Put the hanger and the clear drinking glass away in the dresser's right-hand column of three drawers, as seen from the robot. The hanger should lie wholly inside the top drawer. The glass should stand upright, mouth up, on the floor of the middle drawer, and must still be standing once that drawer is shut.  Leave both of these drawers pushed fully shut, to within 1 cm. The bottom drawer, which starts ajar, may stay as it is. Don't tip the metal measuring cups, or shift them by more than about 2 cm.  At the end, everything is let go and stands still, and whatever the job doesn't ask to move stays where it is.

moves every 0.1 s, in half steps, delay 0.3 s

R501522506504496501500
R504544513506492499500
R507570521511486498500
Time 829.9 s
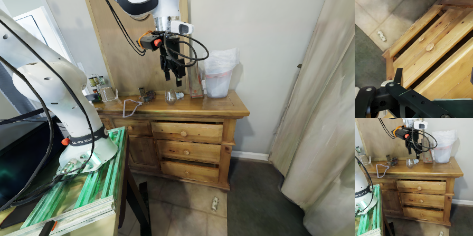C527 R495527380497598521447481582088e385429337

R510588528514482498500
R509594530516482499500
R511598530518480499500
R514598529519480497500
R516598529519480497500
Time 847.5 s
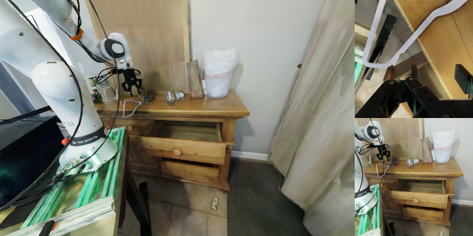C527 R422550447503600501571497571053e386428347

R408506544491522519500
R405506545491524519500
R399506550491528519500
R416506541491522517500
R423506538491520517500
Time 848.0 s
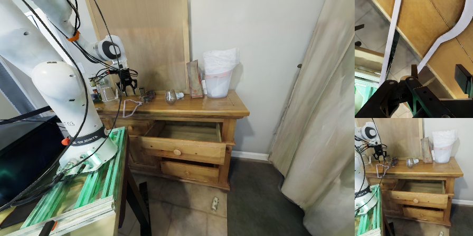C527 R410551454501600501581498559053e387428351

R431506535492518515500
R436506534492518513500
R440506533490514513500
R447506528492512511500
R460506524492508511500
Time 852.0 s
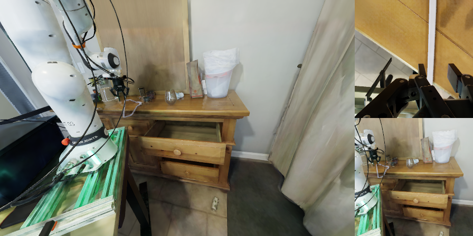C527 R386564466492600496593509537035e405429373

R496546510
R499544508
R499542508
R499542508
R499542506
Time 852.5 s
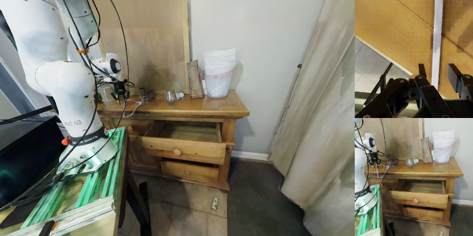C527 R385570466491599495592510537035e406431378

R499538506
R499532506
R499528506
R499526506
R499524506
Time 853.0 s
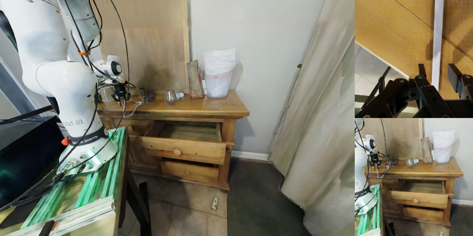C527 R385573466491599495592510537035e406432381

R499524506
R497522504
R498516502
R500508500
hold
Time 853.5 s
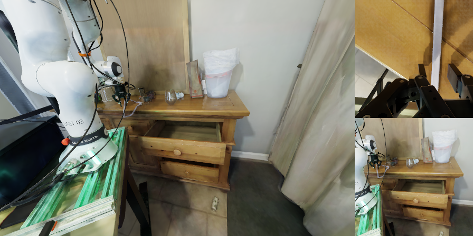C527 R385575467492600496592509538035e406433382

hold
hold
R500502500500504500465
R500502500500504500465
R500502498500504500469
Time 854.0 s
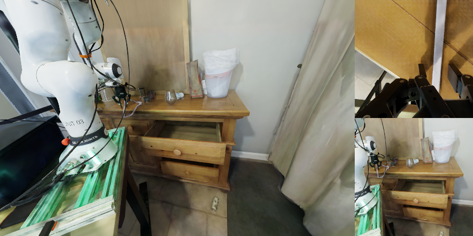C527 R384576467492600497592508539035e406433383

R497502495500504500479
R497500495500504500489
R497500495500502500489
R497500495500502502489
R497500495
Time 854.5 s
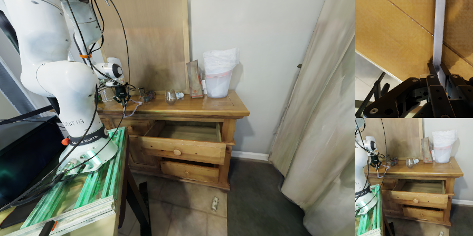C527 R385576467492600497592508538011e406433383

R497500495
R497500495
R497500495
R501484484
R506466473
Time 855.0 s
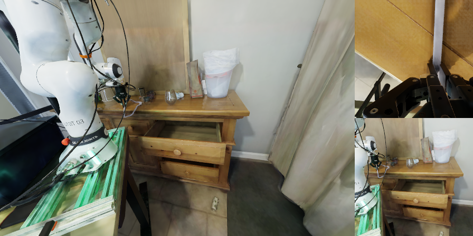C527 R385576467492600497592508538011e406433383

R510440461500498500490
R518412454501492496490
R522380449503486492490
R525360447504480490490
R524368449504478490490
R522386453503476492490
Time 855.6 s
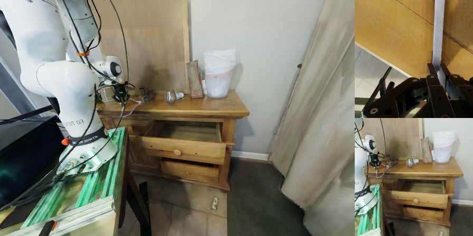C527 R385572464492600497594509533011e405431377

R516424464501478496490
R512454474500480498490
R507474481498482500490
R505484485496482501490
R502484488496482501490
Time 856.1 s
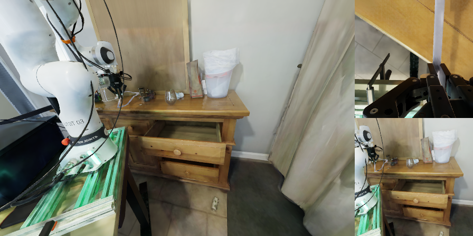C527 R388555459497600500594503535011e399427359

R502482490498482502490
R503482494498482502490
R504484499500484500490
R502488502500488500490
R499494504500492500490
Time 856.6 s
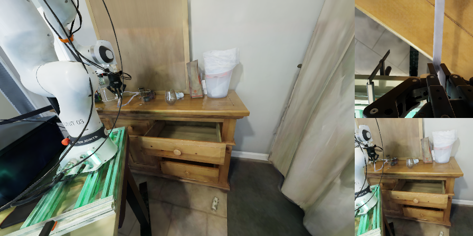C527 R388554456497600499593503537011e398426356

R499498504
hold
R500502502
R500504502
R498504502
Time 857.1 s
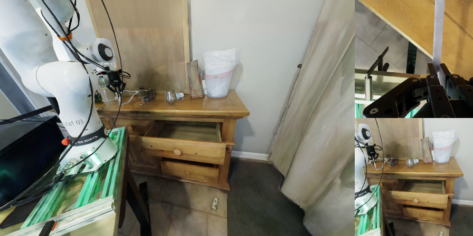C527 R389552456497600499591503542011e397426354

R498504502
R498504502
R498504502
R498504502
hold
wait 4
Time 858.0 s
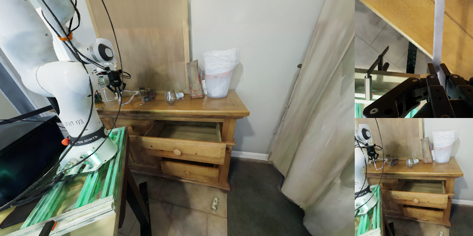C527 R389552456497600498591504542011e398426355

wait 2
R519490493502496498490
R539480484502494498490
R563468474503490496490
R583458461503486496490
R591452450503484494490
R592450444505482495490
R591450440505482495490
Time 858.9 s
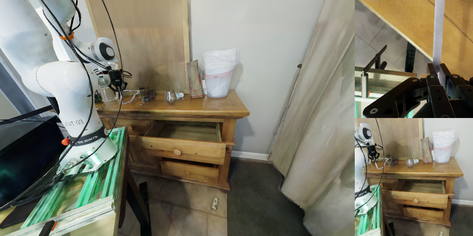C527 R393551456497600498590504544011e398426353

R589452438505482495490
R570464446503486494490
R571464449503486494490
R575464447503484492490
R586462445503482492490
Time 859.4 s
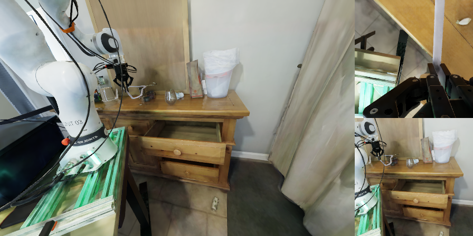C527 R408542450498600500586502551011e396427343

R573468449501484492490
R575468447501484492490
R578466446502482490490
R587462441502482490490e474516447
R571470447501484492490
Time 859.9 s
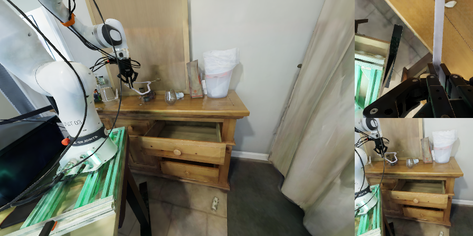C527 R420536445499600502582500557011e394428335

R572470443499484494490
R573472437497482493490
R580470430497480493490
R564474442497484495490
R563474437496484497490
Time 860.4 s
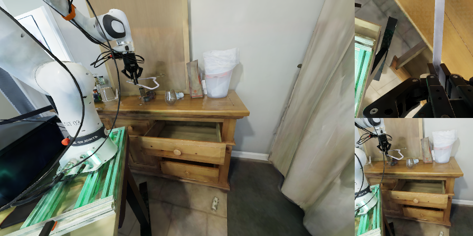C527 R432530439500600503577498563011e392429329

R564474431492482497490
R571472422492480499490
R559476435492484499490
R558478430490482500490
R555480424488480500490
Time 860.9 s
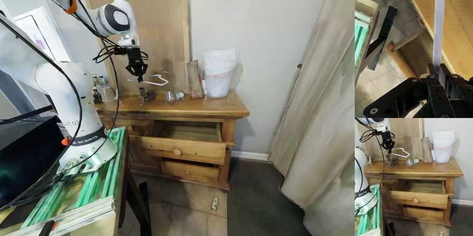C527 R444526430500600501572499570011e391431325

R561480415486478502490
R550482427488484502490
R547484423487484504490e491504494
R546488414483482503490e490502498
R548490402481478505490
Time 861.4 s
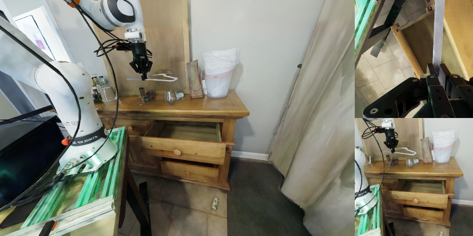C527 R453522418497600496565505576011e390431323

R541492420483482503490
R538494417483482505490
R535496410479482507490
R537498399476480510490
R532498418480484509490
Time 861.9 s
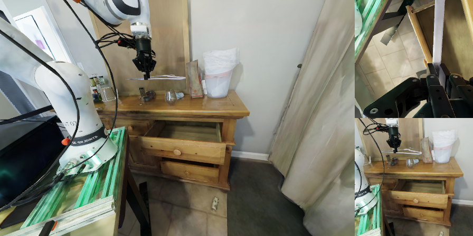C527 R460521405493599487558514580011e389432323

R534500416478484509490
R535502410476482510490
R537504399472480512490
R532504418478484509490
R532504416478482511490
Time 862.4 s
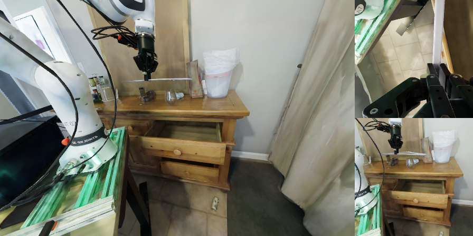C527 R464520391489596476550526582011e390431324

R533504410476482510490
R537504399472480512490e510490526
R532502418478484511490e508492524
R534514418478482511490
R538526417476480512490
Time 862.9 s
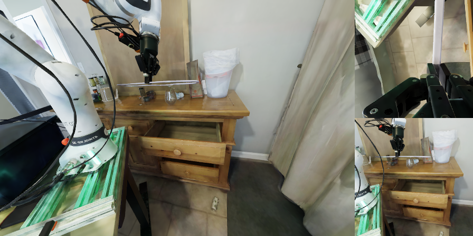C527 R468522376485592463541540582011e391430326

R541536409471478514490
R532534426478484511490
R531552448482486509490
R532570465485486508490
R539588474487484506490
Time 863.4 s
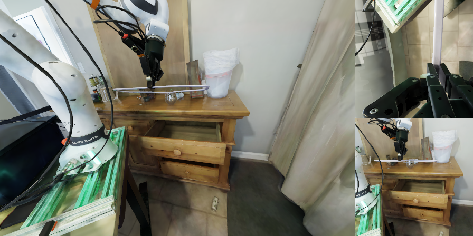C527 R473525362483585450531553579011e394429330

R534576479489484504490
R532580493493486503490
R531582507498488500490
R532590517500490498490
R524574512498492498490
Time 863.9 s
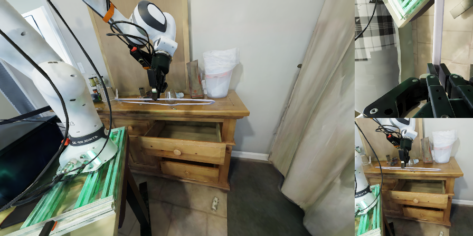C527 R477536358481580443525560576011e402427338

R521578518498494498490
R520582524501494496490
R521592532501496496490
R516576527
R515578531
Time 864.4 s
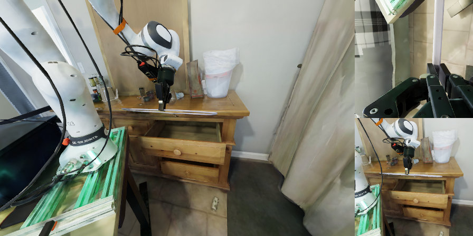C527 R481549361482580442521561577011e411426347

R517582535503500496490
R522588542
R517572533
R519576533502500498490
R520580538505498497490
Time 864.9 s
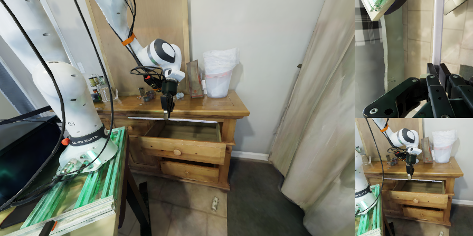C527 R483563367484580443521560578011e420428357

R521588544505498497490
R517572535
R518574541507500495490
R518576550513500492490
R519582558520500491490
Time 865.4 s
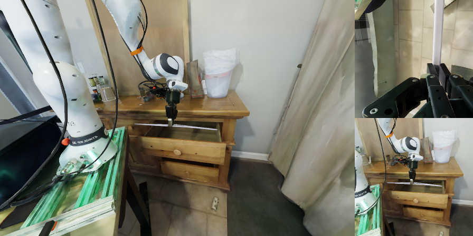C527 R486576373484582445521557579011e429432367

R513562545515500494490
R514560549522500491490
R519562558532500491490
R518552554532498491490
R513554555538496490490
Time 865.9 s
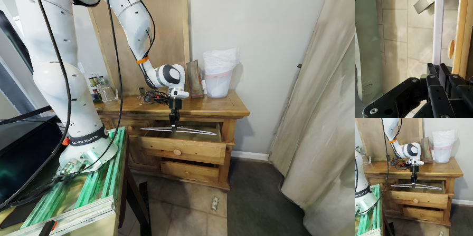C527 R488589381487587452522550584011e436437375

R511558558544496489490
R507568558544496489490
R506576552542496491490
R502566537530494493490
R503572529523494494490
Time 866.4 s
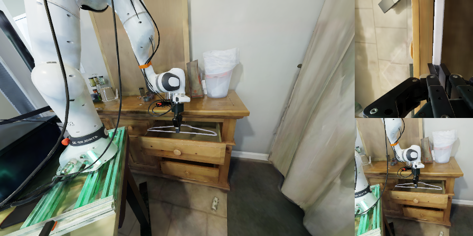C527 R493600393493596473527528592011e441441378

R506580527521494495490
R504564523517494497490
R509572522515494496490
R511576522513494496490
R511564520511496496490
